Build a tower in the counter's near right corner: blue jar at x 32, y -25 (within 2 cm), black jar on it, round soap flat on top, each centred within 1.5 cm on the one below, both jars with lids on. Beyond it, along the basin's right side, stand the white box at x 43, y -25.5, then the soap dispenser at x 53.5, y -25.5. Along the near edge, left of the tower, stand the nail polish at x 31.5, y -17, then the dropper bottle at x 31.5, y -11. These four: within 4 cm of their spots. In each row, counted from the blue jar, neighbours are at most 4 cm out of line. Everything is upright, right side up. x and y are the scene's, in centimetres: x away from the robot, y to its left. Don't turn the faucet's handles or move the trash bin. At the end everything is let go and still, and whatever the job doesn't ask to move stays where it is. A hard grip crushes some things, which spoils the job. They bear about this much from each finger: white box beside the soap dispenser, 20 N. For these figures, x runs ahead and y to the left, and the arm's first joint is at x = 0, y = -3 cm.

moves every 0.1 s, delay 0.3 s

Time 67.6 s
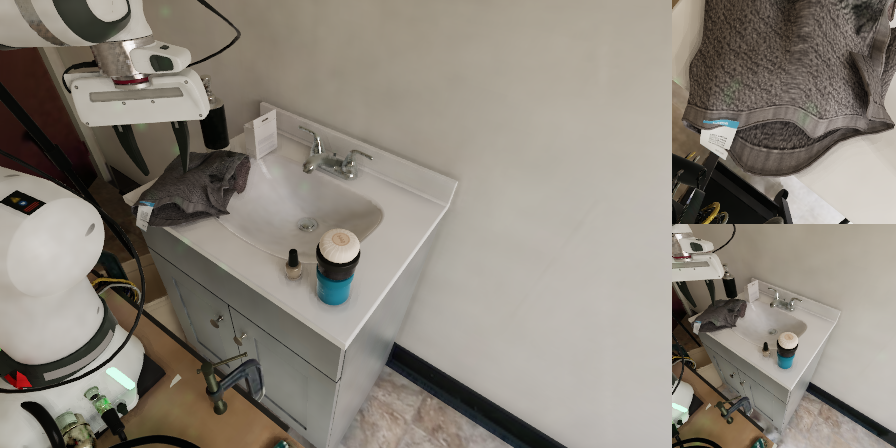C543 R426601385510599488599492514065e406485285

R453506481499477502500
R454506478498477502500
R455506476498478502500
R457506474498478502500
R458507473498478502500
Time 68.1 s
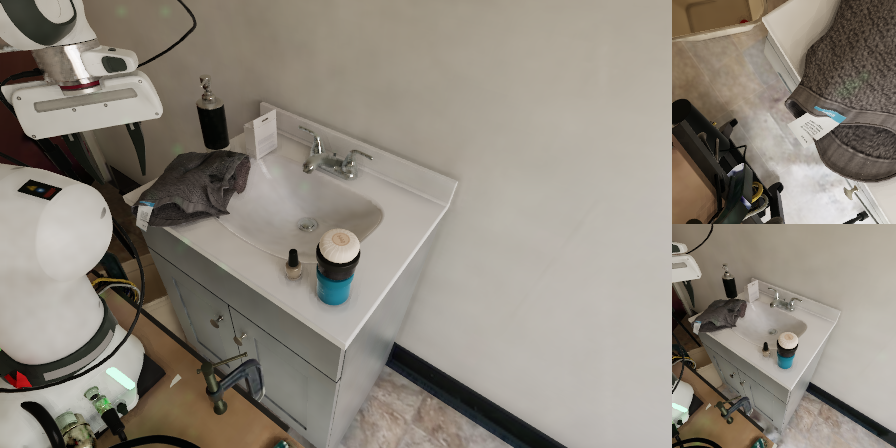C543 R406603380513598486589495545065e410486283

R460507471498478502500
R462507471499479502500
R474505478500485502500
R478506481500489502500
R482507483500492502500
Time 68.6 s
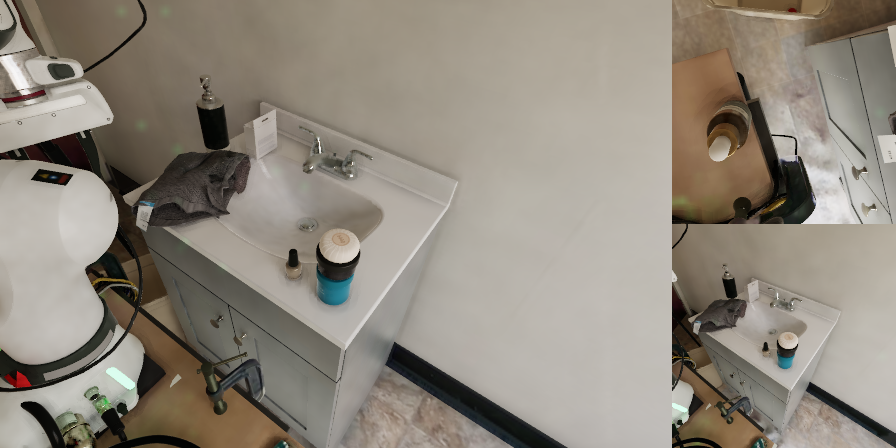C543 R389606372516598485573498568065e413486281

R483508484500494503500
R484508486500495502500
R488510489500496502500
R490511492501498502500
R492513494
